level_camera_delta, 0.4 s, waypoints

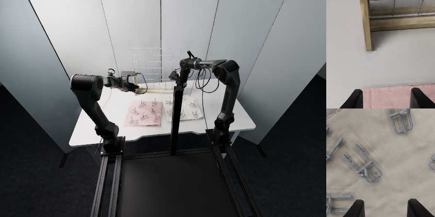R 113 632 803, -10 99 4, 39 0 92, 31. L -224 608 825, 12 68 72, 99 -4 -12, 34. Camera 780, 0 70 72, 100 0 0

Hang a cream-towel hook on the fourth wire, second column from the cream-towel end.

R444561558490463505499 L489540611525488503499
